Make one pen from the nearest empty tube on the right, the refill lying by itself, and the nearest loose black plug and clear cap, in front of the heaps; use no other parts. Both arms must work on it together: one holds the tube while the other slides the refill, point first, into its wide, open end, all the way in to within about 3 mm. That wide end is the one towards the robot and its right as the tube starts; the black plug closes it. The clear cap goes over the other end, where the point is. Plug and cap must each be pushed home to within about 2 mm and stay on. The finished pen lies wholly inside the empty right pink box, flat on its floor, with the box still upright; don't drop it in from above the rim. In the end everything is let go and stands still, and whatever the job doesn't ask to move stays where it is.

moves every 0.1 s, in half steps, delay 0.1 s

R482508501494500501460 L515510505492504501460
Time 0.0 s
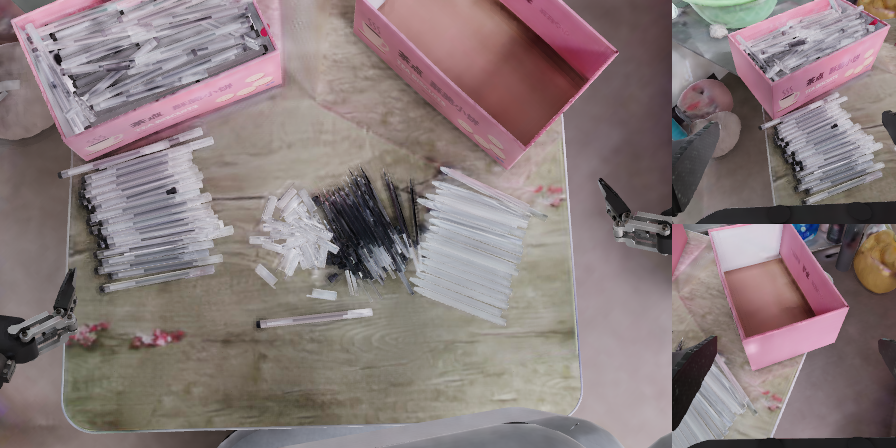C581 R580738308469559574591497541101e595701163 L420737281510557582599499488100e446696135

R462518499487500502460 L531520510486508499460
R421532500477498502460e597472536 L567534523476522500460
R393548496467496500460e726394599 L595554528464530499460e271432563
R376564479462484497460 L608558530465540500460e211380611
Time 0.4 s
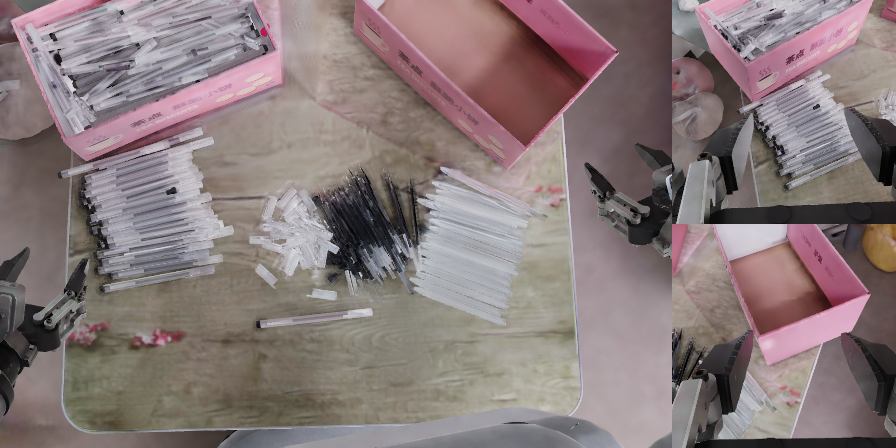C581 R571743309470567568592503538054e607698170 L428743284517567572598496481054e432694142

R376582465456480496473e714392729 L621582508461552503472e237378669
R388586455457474492488e648424743 L608586502467554504487
R410582457464472487500e580458726 L597578504475554504500
R432574463472470485500 L591576501481556505500e434500671
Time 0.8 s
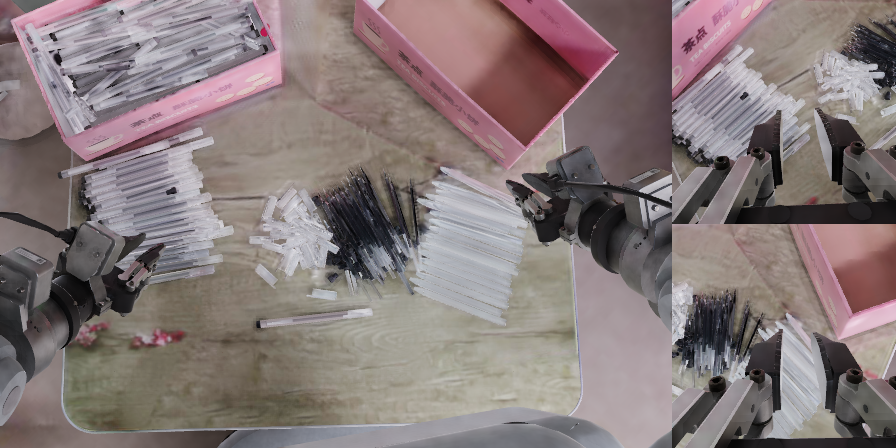C581 R549757303464583543587513548021e642680207 L452757287537581545586488450021e387677171

R441570465476466485500 L592574499486562508500e455510677
R456570461481464480500e493476668 L595582493491572515500e474518686
R470574456482460474500e477466681 L602590486492584519500e490524706
R481584439483450468500e457454701 L606598479497596526500e507522725
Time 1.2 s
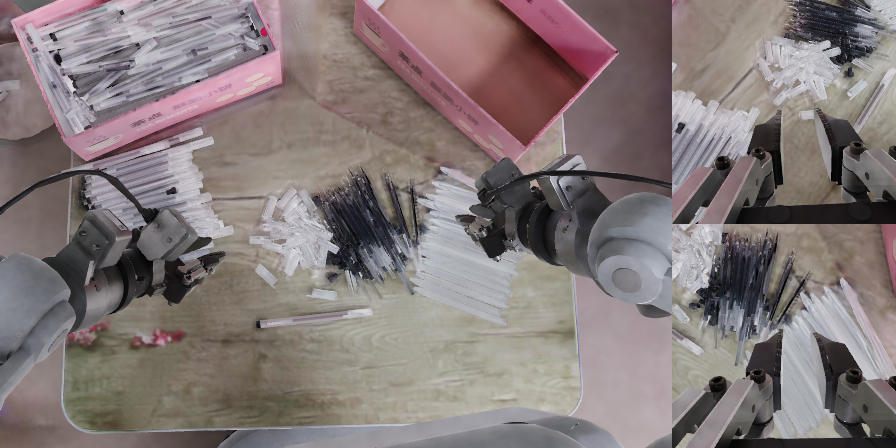C581 R537769295465591522577514562021e645678240 L468769287546585525566486426021e380680198

R495596430483442458500e430444727 L603604472502604535500e528516743
R514602423485436448500e397428751 L589598468507602540500e545488754
R535604423491432441500e367424756 L571586468508592542500e567458754
R563598434495434438500e357422736 L544568472509574538500e579434724
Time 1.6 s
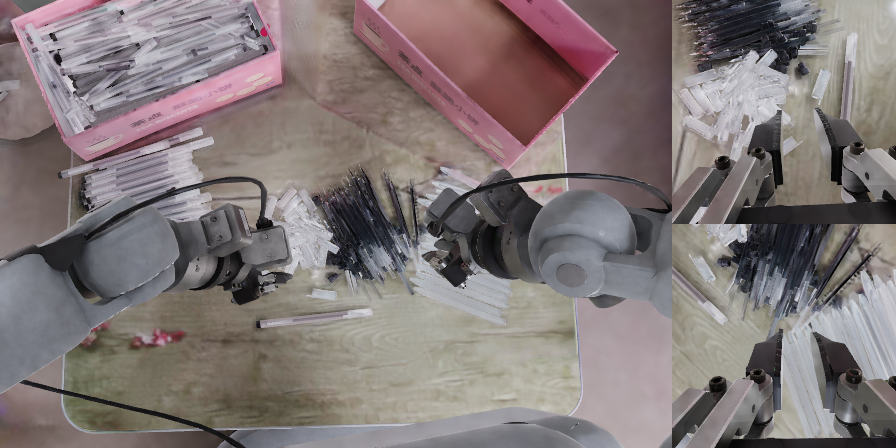C581 R528779284470595507563514576021e637676264 L488784281540592502520494402021e384683233

R584588451501440439500e353424703 L522550480510556532500e588426683
R583562481505456452500e378436644 L506530487507532520500
R553530500505476472500e423460577 L501518494504518513500
R520510504502492490500 L498510498503506507500e526478535
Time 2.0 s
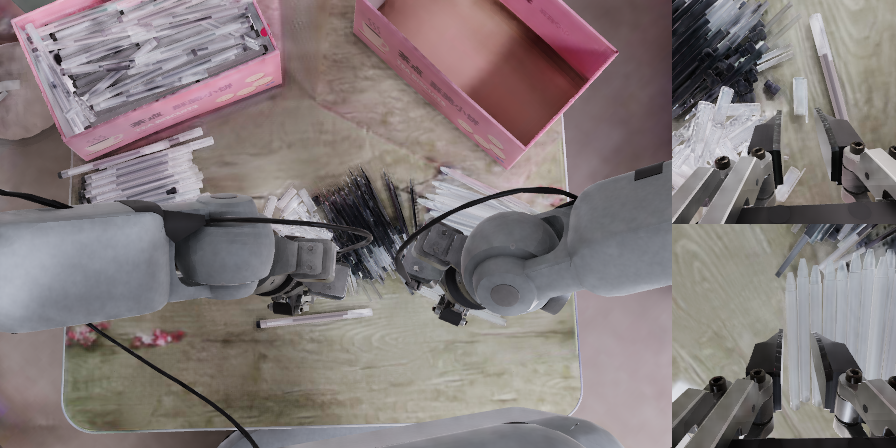C581 R536792274498600500539501592021e616668293 L494792277523597497486500401021e398673265

R504502501
hold
hold
hold
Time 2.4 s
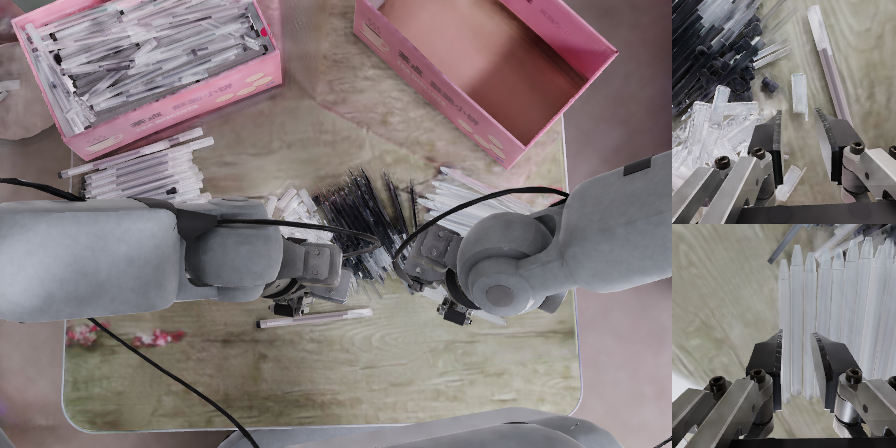C581 R538793275500600500537499593021e613666297 L494793277521598498485501401021e401671269

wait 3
R499506492 L507508497
R499512486 L513514496
R499522482500498498500e463498524 L516524493e526502525
R499528484e453494532 L516532493e531502528
R503524494 L505532497
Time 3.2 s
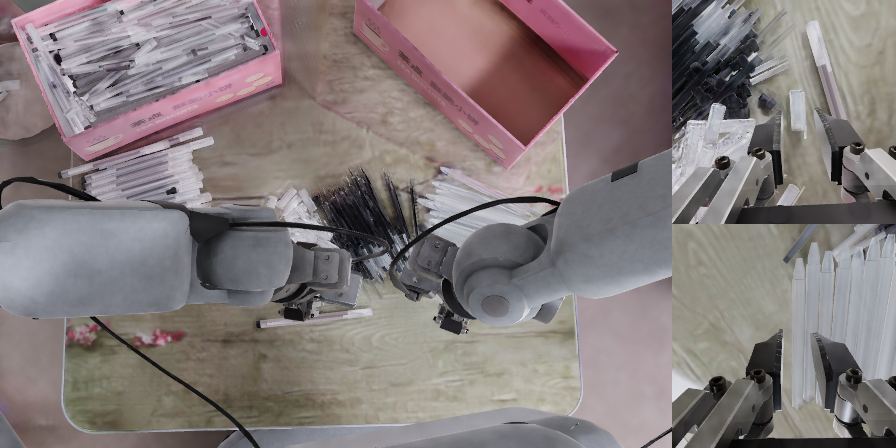C581 R537796272500600500537500593021e609667299 L497796276522598498485501401021e404672272

R506520501 L498530500
R500514500e468486520 L498522500e519492518
R500510498e458478527 L500516500e524480525
R502506498500504500500 L495508505500502500479
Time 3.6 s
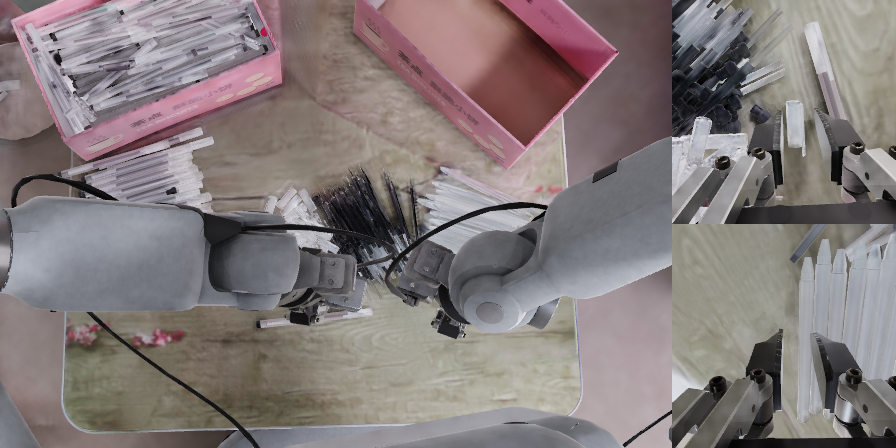C581 R537800271501600500536499593021e603666302 L498801275522598497485500401021e408672275

R501504494500510500500 L493504507500502500479
R501508496500514500500e482500507 L495500505500500502489e517476519
R500514498500514500500e480502509 L497500504500500502493e522472524
R504512501500506498479 L495480505502502500493
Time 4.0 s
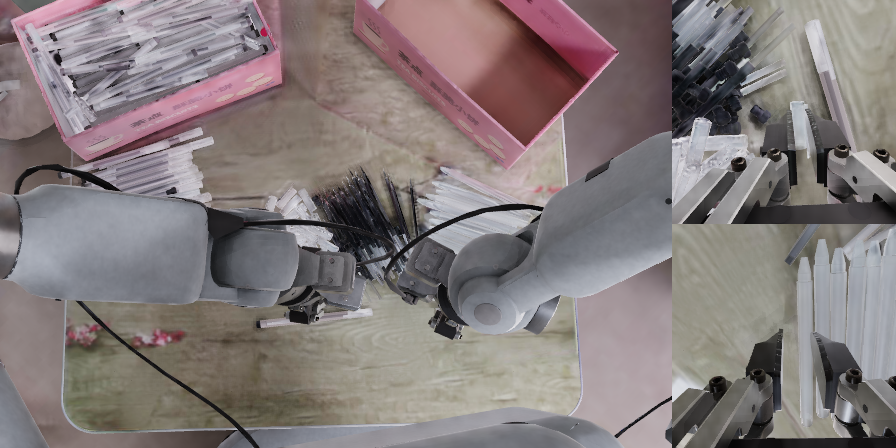C581 R537801271501600500543499590021e600665304 L498801275522598496484500401008e411668278

R504506501500502500479 L493460503502500500493
R506498499500500500489 L512442502496494497492e505444515
R513496496500502500493e497486504 L526436503492488497493e513440519
R514470492500502500493e506468503 L525456509489478494493
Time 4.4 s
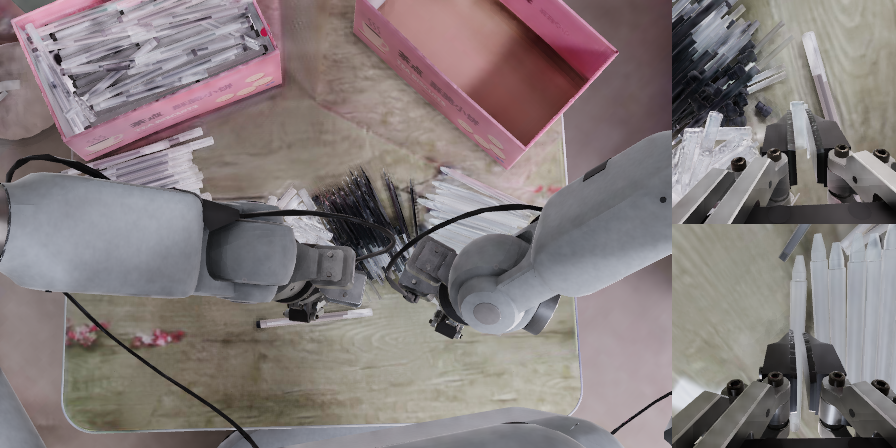C581 R538802271501600500545499589008e600664305 L499793275522597495488498401008e410662279

R512444488500498500493 L528478505482468488493
R500442480499514508493 L530492505478464488493e496500497
R489452470495530515493 L531496508478462488492e505498505
R485472471492542523493 L530498512479464490493
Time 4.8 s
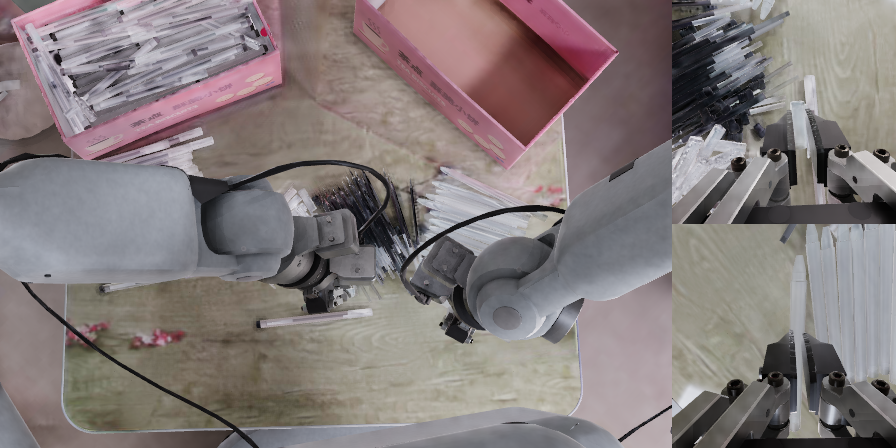C581 R539793269498600500552501586008e605659302 L505788275532594487509484402008e409661278

R482484476491550527493 L528502511479462490492
R486494477489552524493 L535500510480462488492
R482496474489552524493 L535500509478462488492e504512501
R480496474491552525493e573532424 L537500509478462488492e508508503
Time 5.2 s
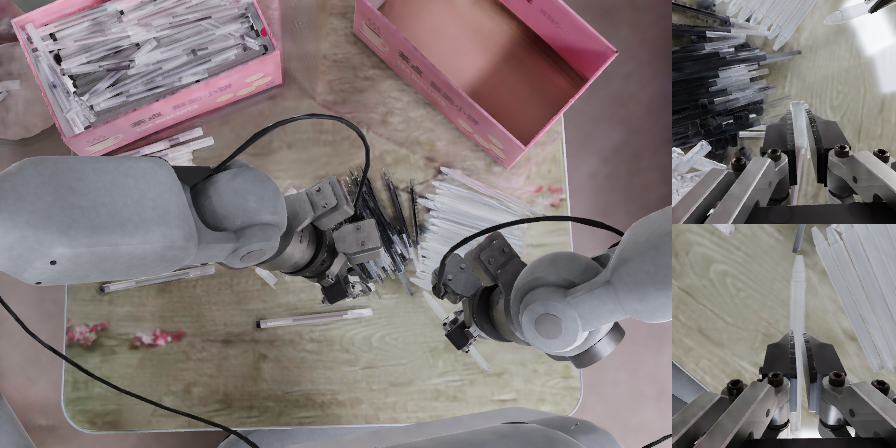C581 R535790265479598498577518562008e621660291 L512788276544588483532466412008e407665276

R481498470489552526493e565534423 L529502509479464492492
R481498470489552526493 L531502508479464492492
R482500474489552524493 L535500509479464490492
R483500472489552524493 L535500509478462488492
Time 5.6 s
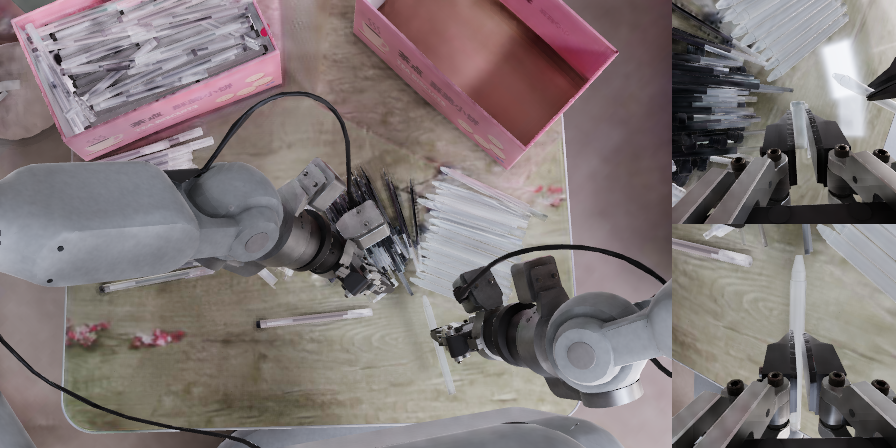C581 R530789262460592504589537528008e632666278 L519787277555581482550450429008e406670274

R485500473489552524493e526536448 L533502508478462488492
R487502471489552524493e522540449 L533502506477462490492
R487502473489552524493 L534502504477462490492
R489504473490546521493 L542504495481468490492
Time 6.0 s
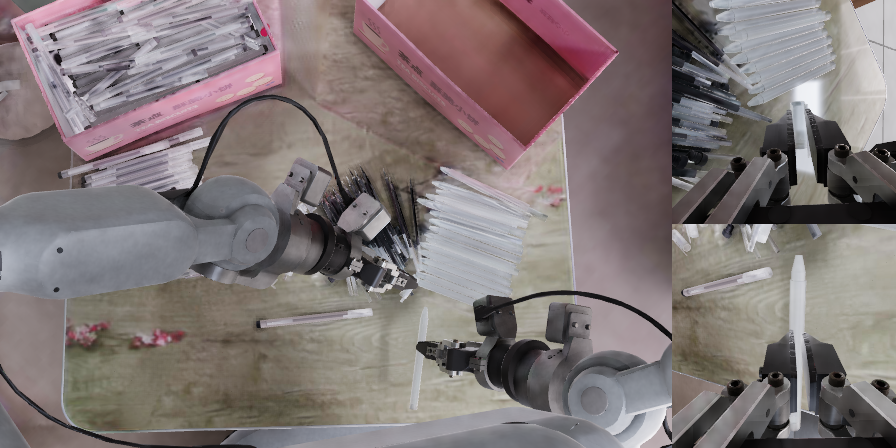C581 R526788258447583516583555491008e636673269 L526787278567573486561436454008e404678270

R488504475490538519493 L545510486485474493492
R490502480494526513493e510534455 L541510467491486496492
R496504487497516508493e513524454 L529510453
R503504496497510504493 L513506462
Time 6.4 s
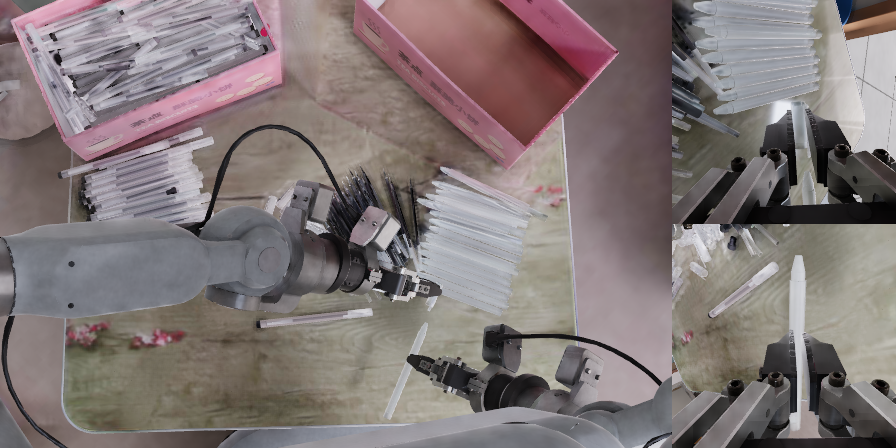C581 R523788254442577526571563469008e637681263 L533788275572569491563429468008e405684267

R504504499 L501504474
L498502489
Re506498489 L499504496
Re506498489
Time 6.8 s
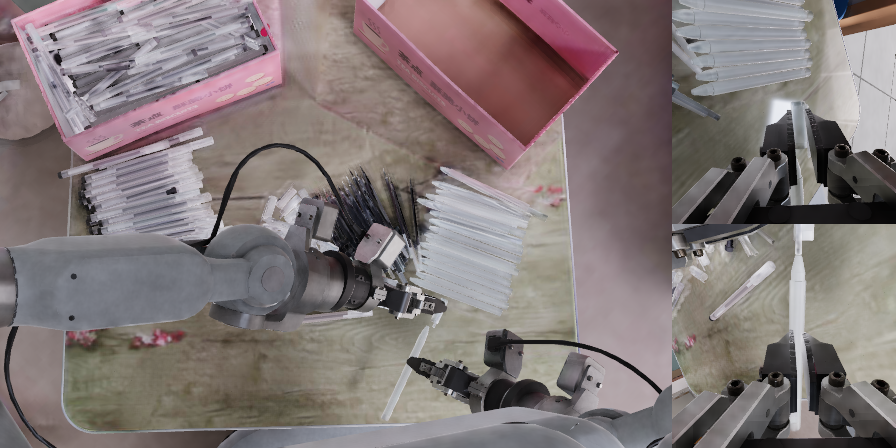C581 R523788254442577527569564467008e638682260 L534788271572568490563429468008e405686266

R504500501 Le500504498
Le500504498
hold
hold
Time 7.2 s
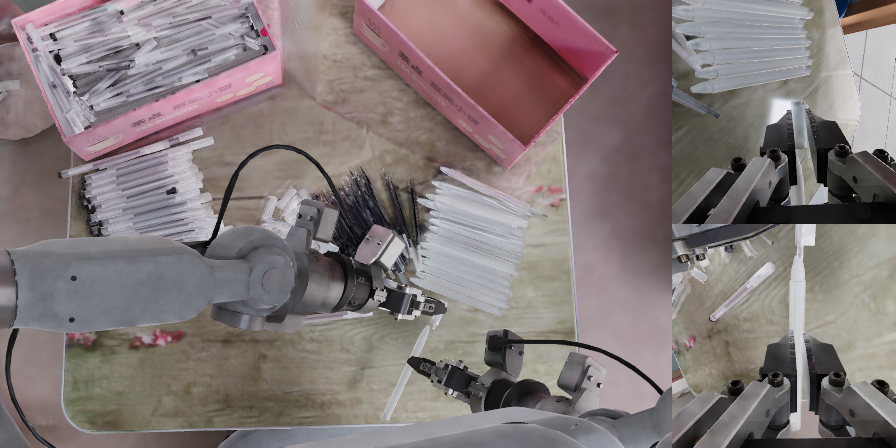C581 R524788254442577527569564466008e638682259 L534788271572569490563429469008e404686265

hold
hold
hold
hold
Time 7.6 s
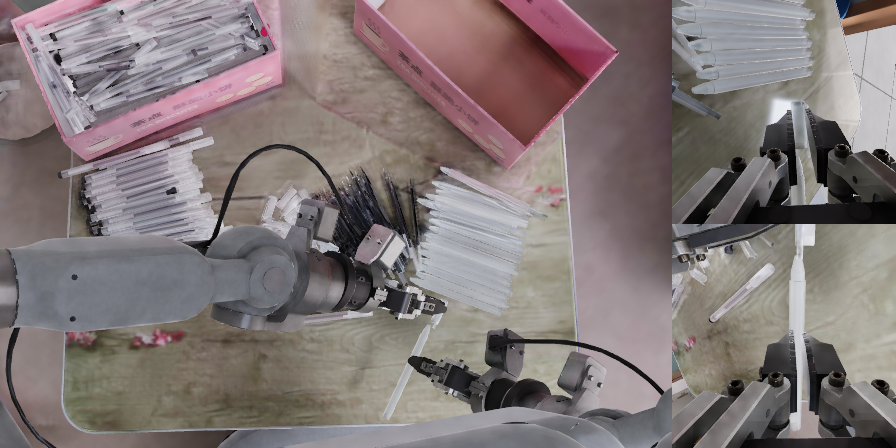C581 R524788254442577527569564466008e638682259 L534789271572569490564429469008e405686265

L500500502
L499500506
L499500506500502502492
L499498506
L499498504
hold
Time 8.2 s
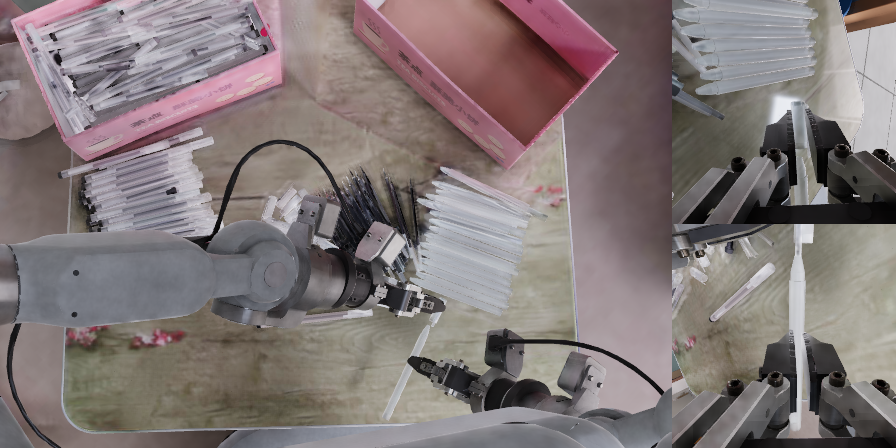C581 R524788254442577527569564466008e638682259 L534789271571570489564430469008e405686266

L496500497
L495500493
L496500491
L498502489
L498498489
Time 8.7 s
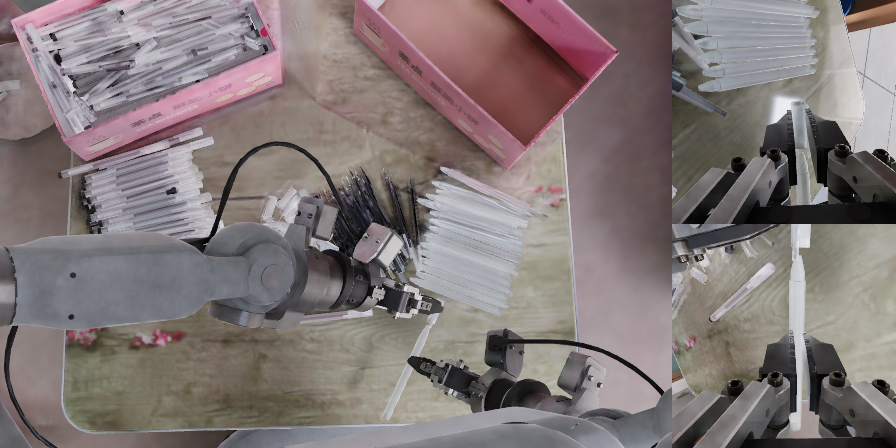C581 R524788254442577527569564466008e638682259 L533789271571570489564430468008e404686266

L496494489
L495496485
L493500484
L493500484
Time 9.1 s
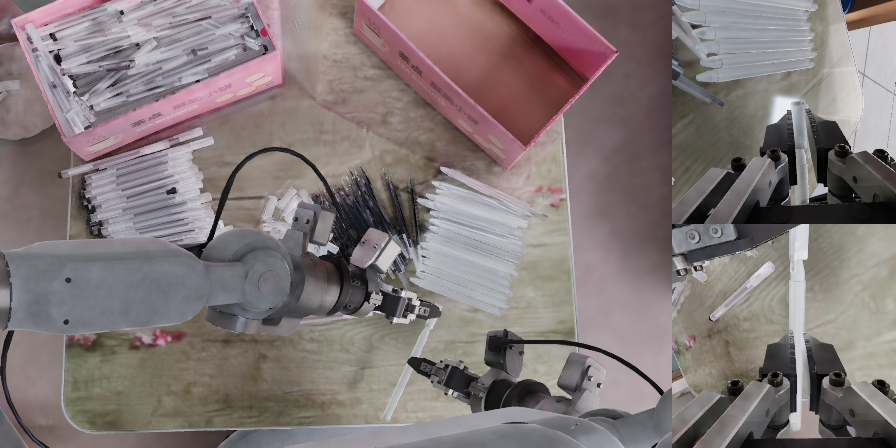C581 R524788254442577527569564466008e638682259 L532789269571570489564430468008e403685265

L493500482
L493500484
L493500480
L495502483
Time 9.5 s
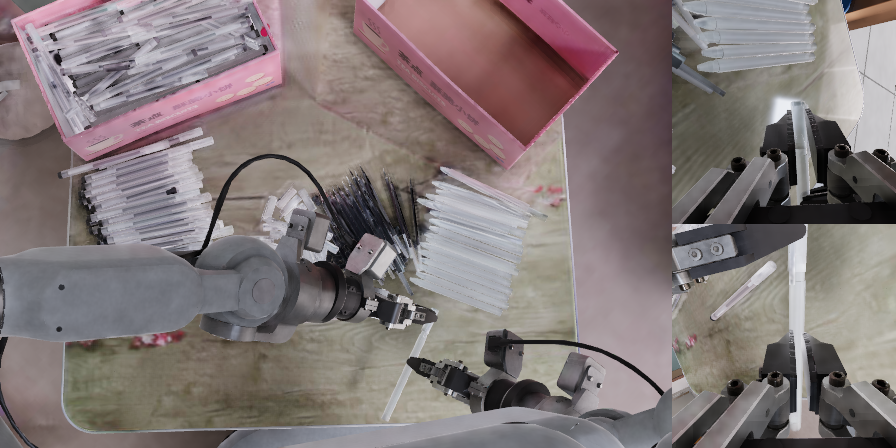C581 R523788254442577527569564467008e638682259 L531788268571570490564430468008e402685264

R504504501 L497502485
L501502496
L502502498
hold
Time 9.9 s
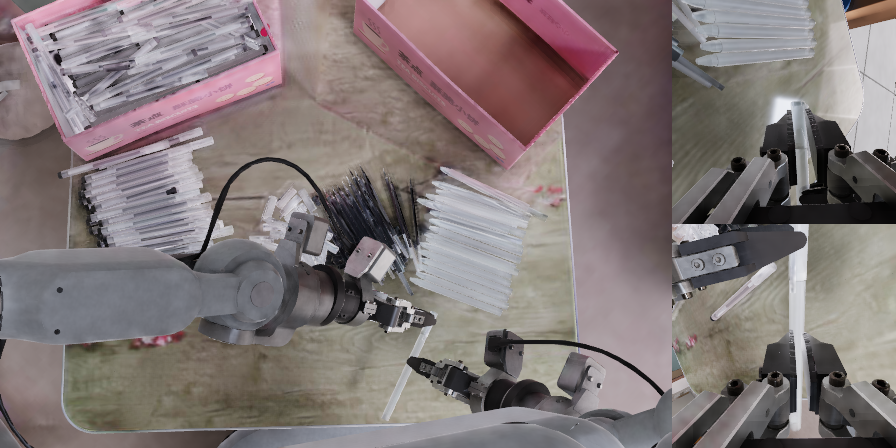C581 R523788254442577527569564467008e638682259 L531788267571570490564430468008e402685263

hold
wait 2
L500500498498500500514
L500498500498500500512
L483482517500498502510
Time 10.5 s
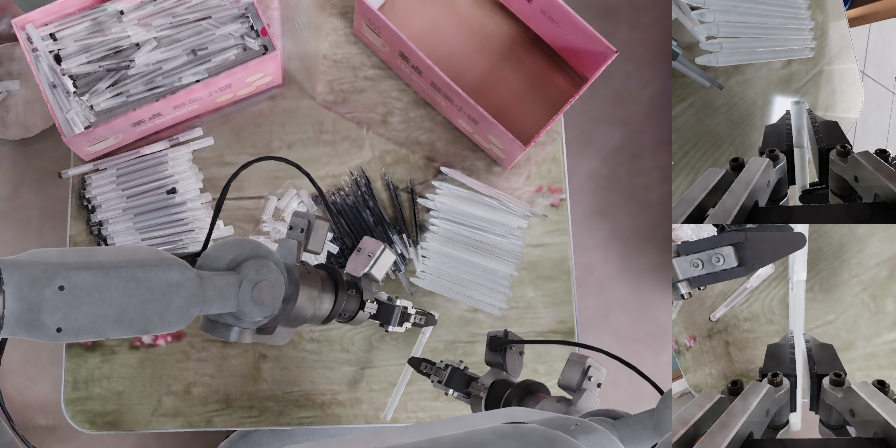C581 R524788254442577527569564466008e638682259 L531789267571570489564430469013e402685263

R496496499 L467466535501496504500
R496496499 L475478560508482522500
R496496499 L491498572513468537500
L510500565513466539500e544528528
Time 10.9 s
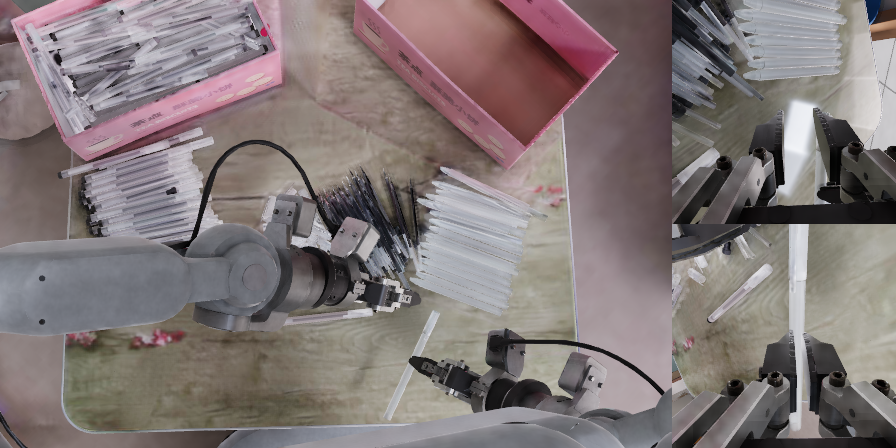C581 R524789254443577527570563466008e638682259 L525787276562579498576440474020e401682264

L512506565511466539500e563540536
L514508568511466539500
L509512571511466541500
L508512567510468536500
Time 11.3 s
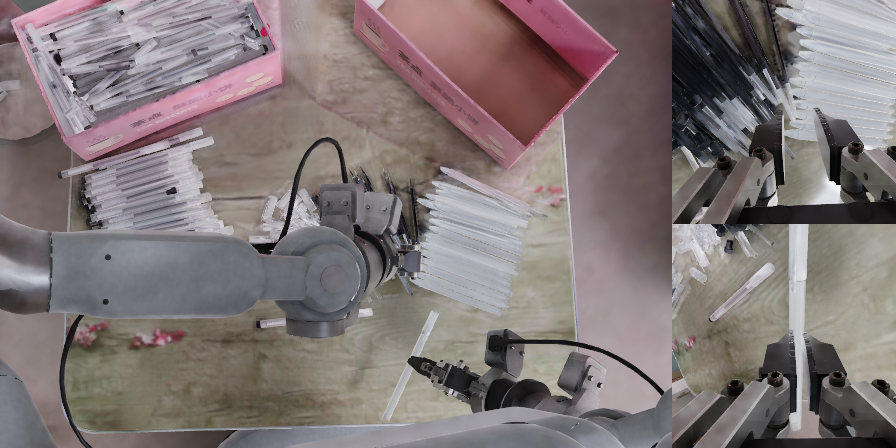C581 R524788254442577527569564466008e638682259 L524790289532593517595469493020e414688272

L507512562510472532500e597540528
L504508545508480524500e567534510
L507506526504486513500
L501502514501492504500
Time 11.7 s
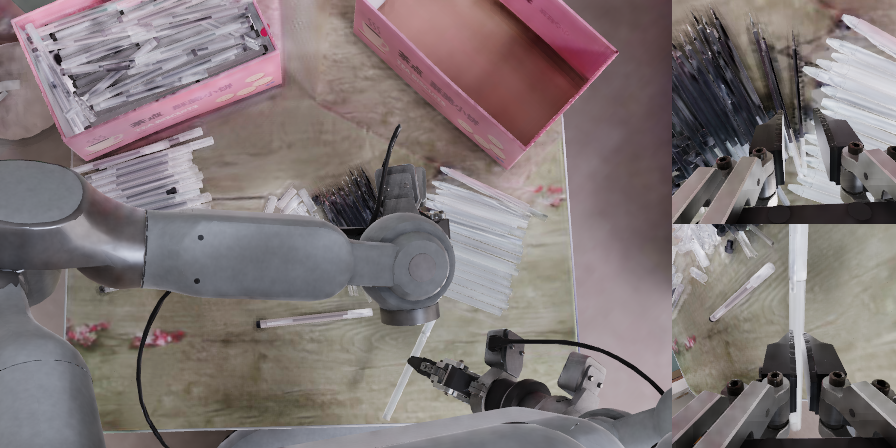C581 R524788254442577527569564466008e638682259 L525792299508596526599489508020e431694278

L501500508
L499500504
hold
hold
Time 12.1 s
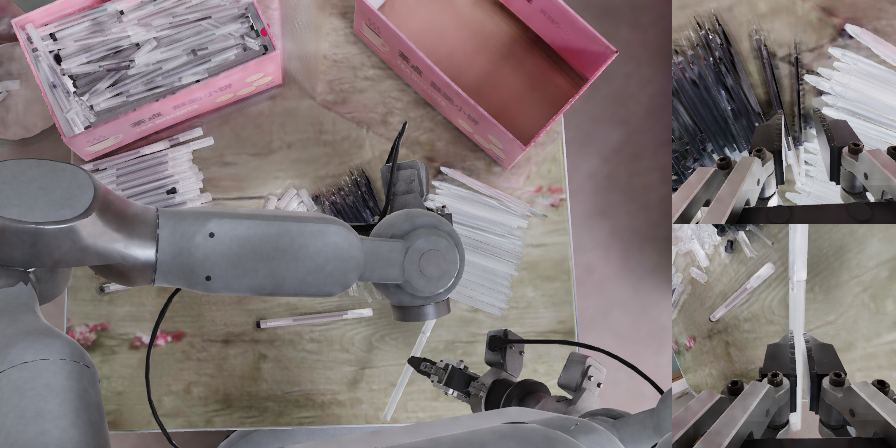C581 R524788254442577527569564466008e638682259 L525792301507596527599490510020e433695278

hold
L501510504500500500490
L505518507500500500490
L507530507500502502493
L507538505
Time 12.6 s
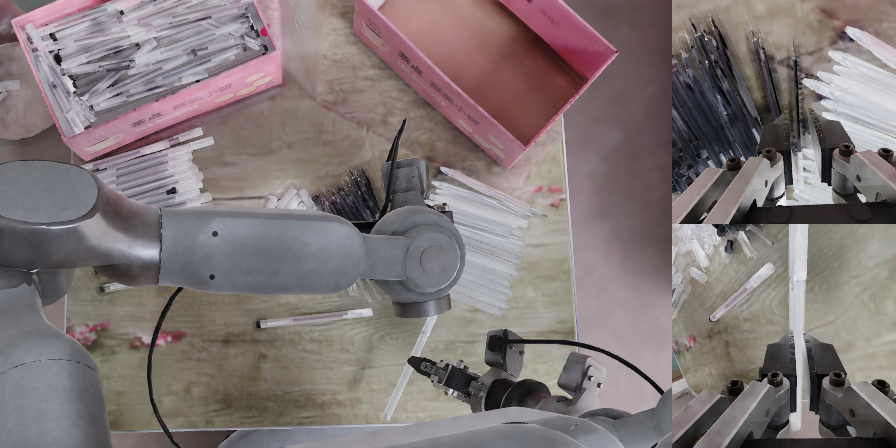C581 R524788254442577527569564466008e638682258 L526794302507596527599490510011e434696278

Re508500477 L502536502e507530483
Re511500474 L498532500e502532478
L498522498
L498514502
